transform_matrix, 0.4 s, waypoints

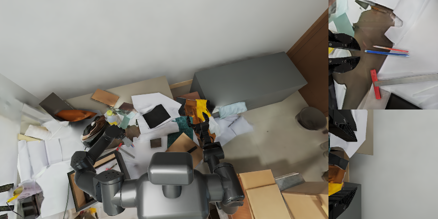R 490 -229 246, 96 15 -24, 16 -99 3, 105. L 414 361 48, 17 12 -98, -67 74 -3, 15. Camera 28 21 1394, 41 -2 -91, -6 -100 -1
right matrix: 0.235 0.160 0.959 0.490 0.066 -0.987 0.149 -0.229 0.970 0.028 -0.243 0.246; gripper: 0.105
left matrix: -0.723 -0.670 0.167 0.414 -0.661 0.742 0.117 0.361 -0.202 -0.026 -0.979 0.048; gripper: 0.015

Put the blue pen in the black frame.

left matrix: -0.797 -0.595 0.107 0.396 -0.590 0.804 0.080 0.337 -0.134 0.001 -0.991 0.042; gripper: 0.021
